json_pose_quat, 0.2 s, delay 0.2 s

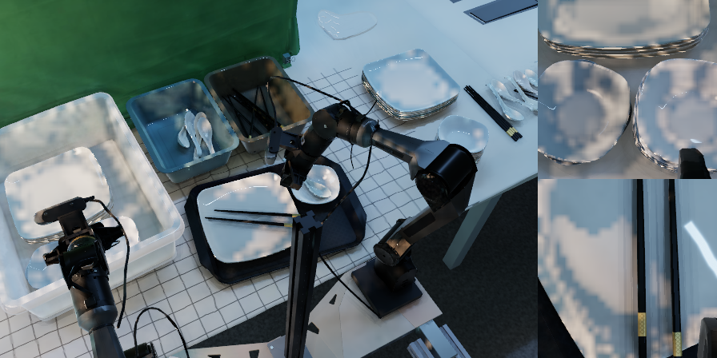R 243 -151 172, 21 33 -92, 83 -56 -1, 18. L 230 296 255, 71 0 -70, 1 -100 1, 29. Camera -410 213 1142, 55 -27 -79, -44 -90 0
{"right": {"position": [0.243, -0.151, 0.172], "rotation": [0.098, -0.867, -0.458, -0.173], "gripper": 0.018}, "left": {"position": [0.230, 0.296, 0.255], "rotation": [0.001, 0.922, 0.007, 0.388], "gripper": 0.029}}

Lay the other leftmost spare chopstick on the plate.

{"done": true}
